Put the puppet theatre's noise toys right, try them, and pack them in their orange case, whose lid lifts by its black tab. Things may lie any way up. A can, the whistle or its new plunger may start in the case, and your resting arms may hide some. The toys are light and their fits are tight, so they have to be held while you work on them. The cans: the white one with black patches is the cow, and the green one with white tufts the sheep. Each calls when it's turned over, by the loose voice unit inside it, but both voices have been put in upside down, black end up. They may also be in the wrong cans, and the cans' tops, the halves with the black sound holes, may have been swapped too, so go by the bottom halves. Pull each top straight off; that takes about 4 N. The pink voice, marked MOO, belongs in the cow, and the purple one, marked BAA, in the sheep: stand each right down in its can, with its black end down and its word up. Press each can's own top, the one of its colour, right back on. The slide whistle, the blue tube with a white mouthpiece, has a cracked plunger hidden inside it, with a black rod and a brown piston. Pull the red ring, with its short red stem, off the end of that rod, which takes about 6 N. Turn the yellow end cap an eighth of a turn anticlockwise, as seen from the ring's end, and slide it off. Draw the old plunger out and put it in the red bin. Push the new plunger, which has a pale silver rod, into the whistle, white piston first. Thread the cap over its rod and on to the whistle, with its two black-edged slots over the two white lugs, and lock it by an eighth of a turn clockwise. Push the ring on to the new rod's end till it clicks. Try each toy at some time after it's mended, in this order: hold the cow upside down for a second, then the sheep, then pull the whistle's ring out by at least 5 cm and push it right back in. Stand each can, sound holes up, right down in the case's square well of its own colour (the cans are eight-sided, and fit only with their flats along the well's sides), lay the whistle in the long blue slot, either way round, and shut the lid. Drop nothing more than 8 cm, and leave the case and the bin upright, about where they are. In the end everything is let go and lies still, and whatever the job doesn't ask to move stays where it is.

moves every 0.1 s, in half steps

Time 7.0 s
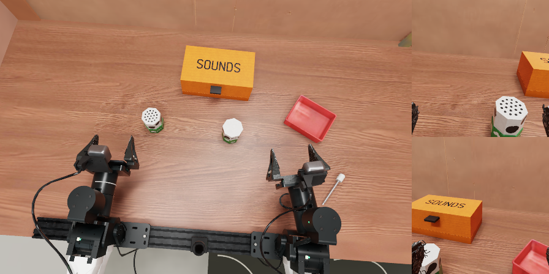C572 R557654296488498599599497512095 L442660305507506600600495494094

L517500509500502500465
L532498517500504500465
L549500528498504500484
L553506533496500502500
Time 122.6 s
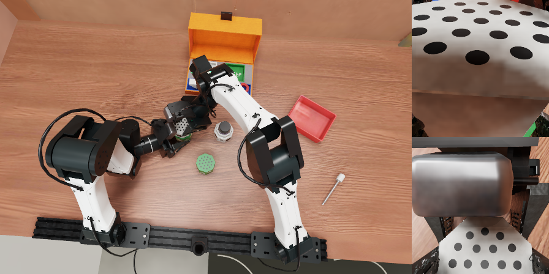C572 R482687321441576472457500590056 L485701322586530542545499411080

L500490502502500498516
L498488504
L498486504
L498486504
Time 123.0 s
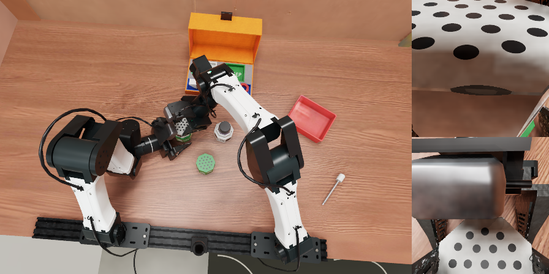C572 R482687321441576472457500590056 L485701322586530542544500410088

L479468494
L461450485
L438426477500494496500
L420410481502488496500
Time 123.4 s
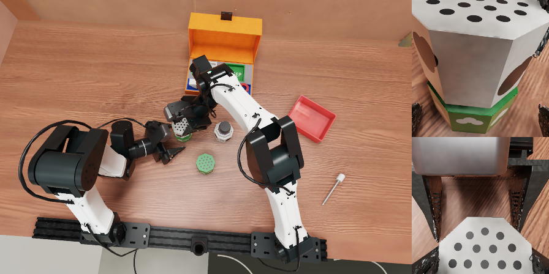C572 R482687321441576472457500590056 L478699318583537542548491413088

L407398496502470500500
L398402509497452506500
L387410516489436511500
L374416525485424515500
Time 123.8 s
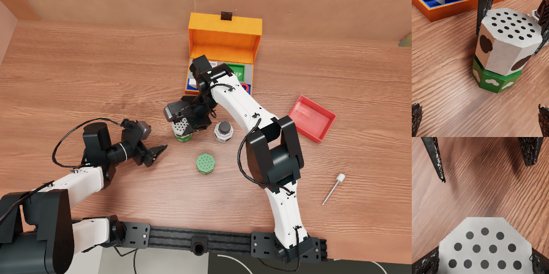C572 R482687321441576472457500590056 L463690314569549554568484428088

R499468506506500501500 L360416532481414518500
R499436510510500501500 L351408543484408520500
R499416512512500501500 L344400548488404521500
R497404516514500503500 L339400542488400523500
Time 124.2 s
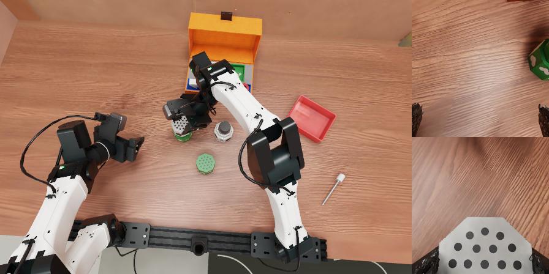C572 R482684321442576472457500590056 L446683314540566563590483460088

R499408514514500503500 L334402535488398523500
R501418512514500501500 L332400531490396525500
R480454496508494497500 L352408525496410522500
R458486482502488496500 L373422521500422518500
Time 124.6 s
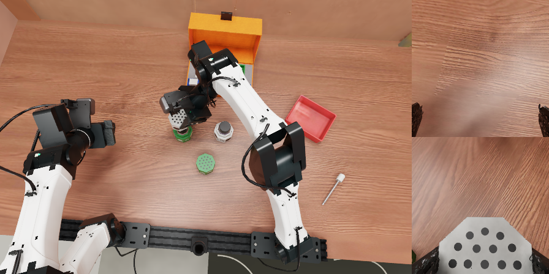C572 R481672322441576474456497590056 L423673317497580560600497508088

R424512461499480494500 L415442516507446511500
R399540445497474494500 L445450515513464507500
R394570435497472492500 L465456513516476503500
R402582436497474492500 L475456514518482500500
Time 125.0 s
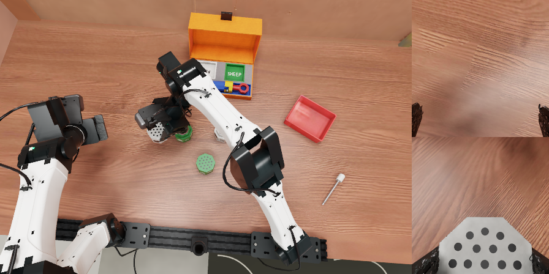C572 R464677311446576464442498582056 L417672317485582556598503521088

R413590447499478494500 L479456516518486498500
R422594455501482494500 L481458516518486498500
R457600468499488492500 L481458516518488498500
R486602477495494488500 L481456516518488498500
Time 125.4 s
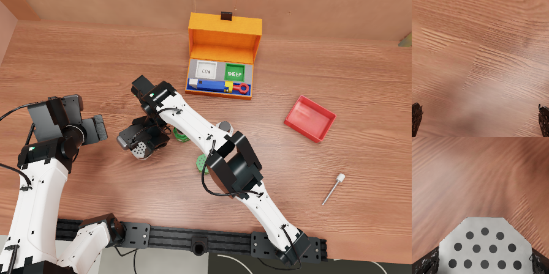C572 R451690302450576458433497574056 L416672317485582556597503522088

R507588487495500488500 L483456518518488498500
R516580497495502486500 L483456518518488498500
R514556497495502488500 L483456518518488496500
R512540499497502490500 L483456518518488496500
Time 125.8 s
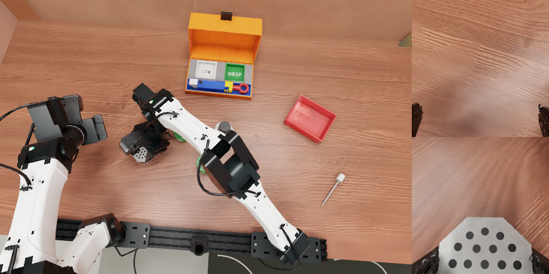C572 R451697301451576457433499574056 L416671317484582556597503523088

R509516507499502494500 L483456518518488496500
R507498515502504498500 L483458518518490496500
R505498516 L485458517518490498500
R505498516 L485458517518490498500
R505498516 L485458517518490496500
R505498516 L485458517518490496500
R505498514 L485458517518490498500
R503498516 L485458517518490498500
R505498514 L485458517518490496500
R505498514 L485458517518490496500
R505498514 L485458517518490496500
R505498514 L485458517518490498500
R505498514 L485458517518490496500
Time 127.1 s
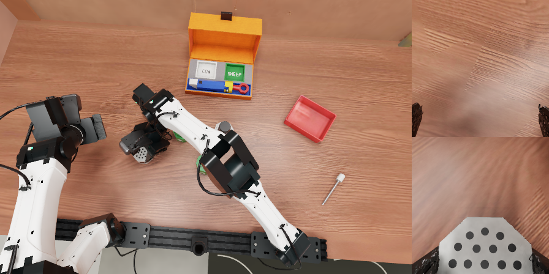C572 R451697301451576457433499574056 L416671317484581556597503524088

R505498514 L489462515516492499500
R505498514 L489464515516492499500
R505498514 L491466515516492499500
R505498514 L491466515516494499500
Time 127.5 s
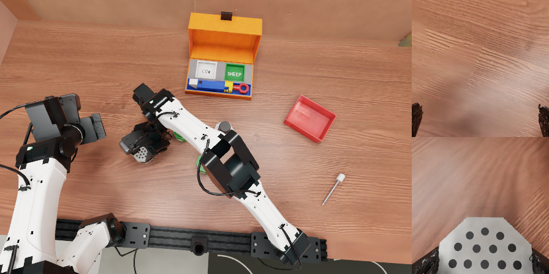C572 R452697302451576457433499574056 L415671317484581556597503525088

R503498514 L491466515516494499500
R503498512 L491466515516494499500
R501498510 L491466515516494499500
R503500510 L491466513516494499500
R503500510 L491466513516494499500
R503500510 L491466513516494499500
R503500510 L491466513514494499500
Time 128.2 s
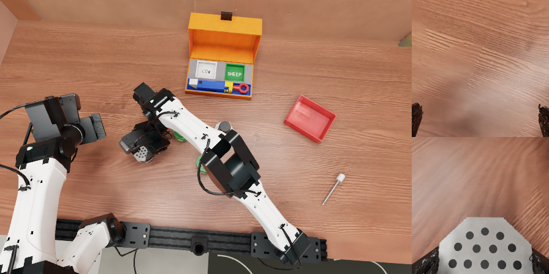C572 R452697302451576457433499575056 L415671317483581556597502525088

R503500510 L491466513514494499500
R503500510 L493468513514494499500
R503500510 L493470511512496499500
R503500510 L493472511512496501500
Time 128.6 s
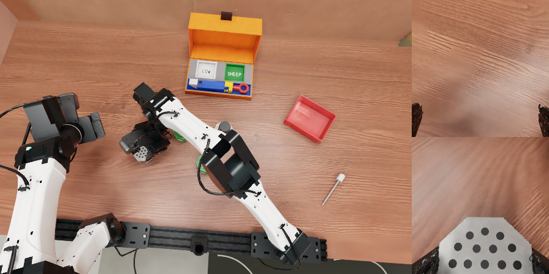C572 R452697302451576458433499575056 L415670317483581557596502526088

R503500510 L495472510512496501500
R503500510 L495472510512496501500
R503500510 L495472510512496499500
R503502508 L497472510512498499500
R503502506 L497472510512498499500
R503502506 L495472510512496501500
R503502506 L495472510512496501500
R503502506 L495472510512496501500
R503502506 L497472510512498499500
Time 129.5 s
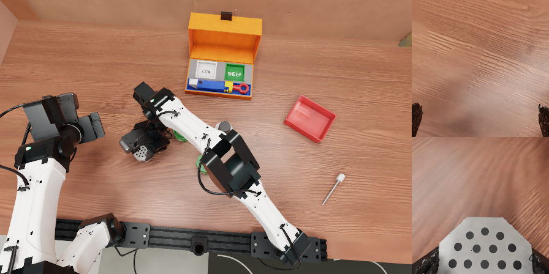C572 R451696302451576458434498575056 L415670317483580557596502526088

R503502506 L497472510512498499500
R503502506 L497478508510498499500
R503502506 L497482508508498499500
R503502506 L497482506508498499500
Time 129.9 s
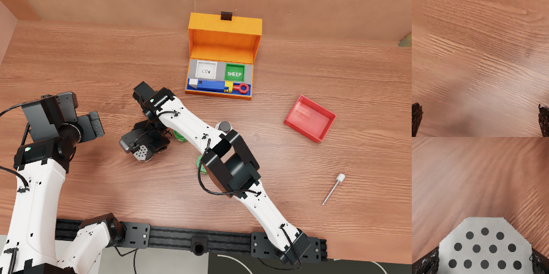C572 R451696303451577459434498575056 L415669318482579558596502527088

R502504504 L497482506508498499500
R502504502 L497482506508498499500
R502506500 L497482506508498499500
R502506500 L497482506508498499500
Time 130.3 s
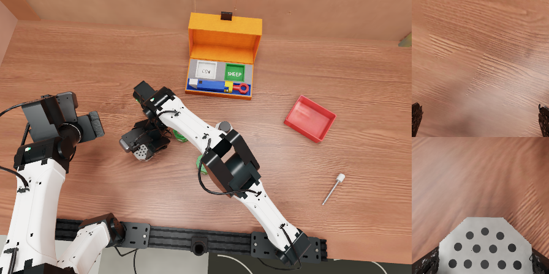C572 R452696303451577459434498575056 L415668318482579559596502527088

R502506500 L497482506508498499500
R502506500 L499486506506498499500
R502506500500500500531 L500490504
R502506500500500500531 L500496502
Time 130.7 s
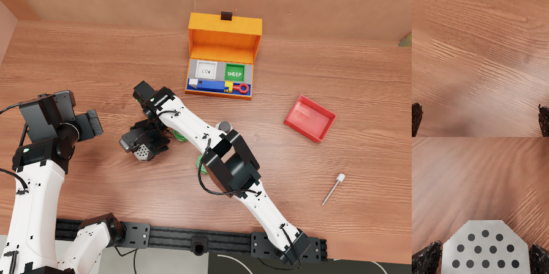C572 R452696303451577459434498575078 L414667318482578560596501528088

R504506500498500498516
R504506498
R502504500
R502506500
R517488507
R531470513498496498500
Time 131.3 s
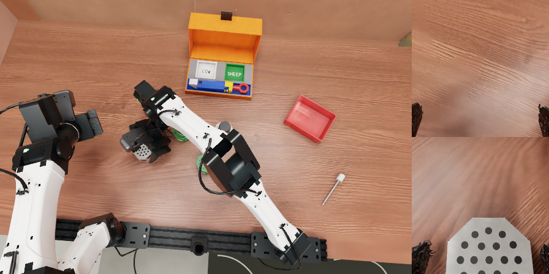C572 R453695303452577458434501575086 L414667319482577561596501528088

R545446530502498500494
R548432546507498505494
R571438552510504501488
R586442559514510499488
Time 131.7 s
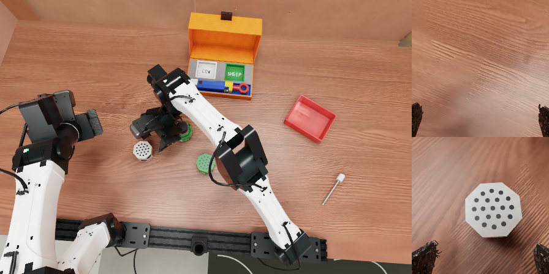C572 R463686311452577459438502578073 L414667319482577561596501528088

R603440557514514495490
R613434550513518493500
R616438544513518491500
R618444538511518487500
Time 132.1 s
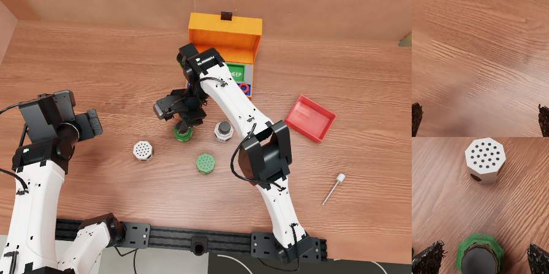C572 R482676321450581470449500586067 L414667319482577561596501528088

R595466530509516487500
R573486526509514489500
R531514507505506493500
R498532496
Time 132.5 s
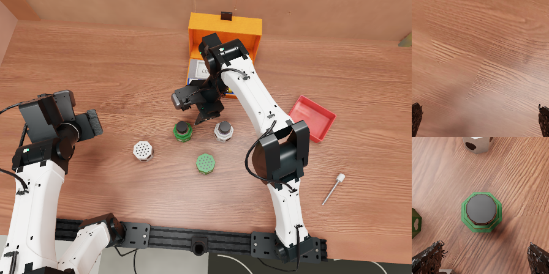C572 R492674327451584478456498590067 L414667319482577561596501528088

R489526487
R492512483
R495502484
R495500486
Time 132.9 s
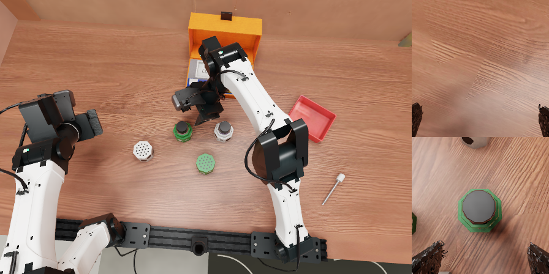C572 R492677327451585478457499590067 L414667319482577561596501528088

R493498487
R493498487
R493498487
R493498487
R493498487
R493498487
R493498487
R495498486
R495496490
R498494496
